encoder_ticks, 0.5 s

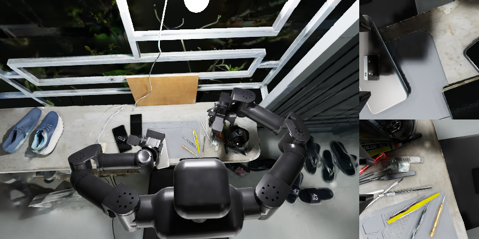R joints -65 -47 83 -95 3 -24 86, 380 -164 126, -25 9 -96, 34 94 0, 40. L joints -56 56 -99 -144 154 -71 75, 269 174 69, -1 0 -100, 94 -34 -1, 81. Camera 68 53 1216, 32 -2 -95, -7 -100 0
1313,1509,2987,973,2087,1771,3028,40,1413,2689,921,407,3799,1240,2901,81

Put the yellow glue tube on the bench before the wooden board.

1313,1509,2987,973,2087,1771,3028,40,1343,2783,915,321,3830,1256,2924,90
